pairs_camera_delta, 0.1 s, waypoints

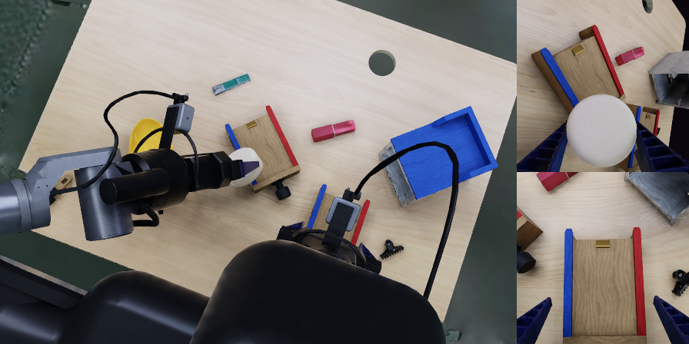R 123 107 1157, 18 -32 93, 94 34 -6, 102. L -31 -12 1143, 64 -18 75, 75 -5 -65, 65. Camera 1226, 0 -16 -99

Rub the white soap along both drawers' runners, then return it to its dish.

R: position x=+1 y=+1 z=+0 rotation rx=+0.0 ry=+0.1 rz=+0.0 grip=+1 | L: position x=-15 y=+0 z=+3 rotation rx=+3.5 ry=-0.2 rz=+3.4 grip=-41
